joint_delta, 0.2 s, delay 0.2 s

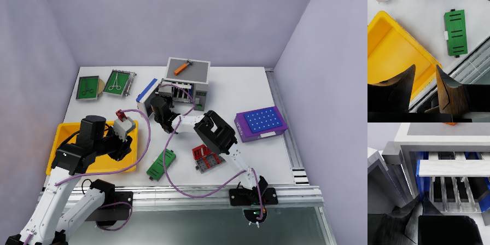R joints 49 139 94 37 59 7, 493 56 97, 98 -16 -8, -16 -99 0, 3. L joints -20 40 53 -60 17 19, 160 207 202, 50 -50 -71, -71 -71 -1, 35. Camera -168 7 956, 49 -2 -87, -3 -100 1

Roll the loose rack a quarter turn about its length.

R499502502508499495515 L500500500500500500501
